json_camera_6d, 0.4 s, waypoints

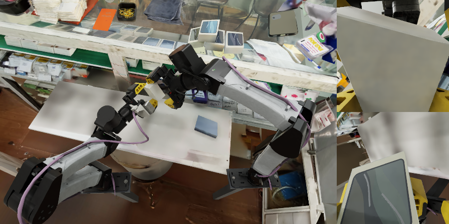R -34 -73 683, -68 16 72, 60 69 41, 93. L -73 -74 707, 67 -71 23, 57 69 44, 62. Camera 849, -1 -50 -87
{"right": {"position": [-0.034, -0.073, 0.683], "rotation": [0.428, -0.705, 0.566, 0.597, 0.691, 0.408], "gripper": 0.093}, "left": {"position": [-0.073, -0.074, 0.707], "rotation": [0.471, 0.164, -0.867, 0.573, 0.690, 0.442], "gripper": 0.062}}

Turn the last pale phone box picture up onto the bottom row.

{"right": {"position": [-0.040, -0.078, 0.681], "rotation": [0.429, -0.706, 0.563, 0.586, 0.692, 0.422], "gripper": 0.094}, "left": {"position": [-0.073, -0.073, 0.712], "rotation": [0.487, 0.144, -0.861, 0.573, 0.692, 0.440], "gripper": 0.044}}
